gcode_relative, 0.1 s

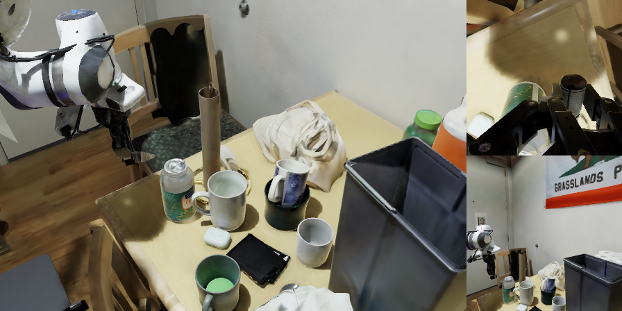R 442 321 153, 11 -3 -99, 41 91 2, 25. Camera 208 -417 782, 44 62 -65, 81 -58 0

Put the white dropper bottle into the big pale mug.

G91 G1 X9.7 Y-20.8 Z14.4 A0.6 B1.5 C0.4 S0.0
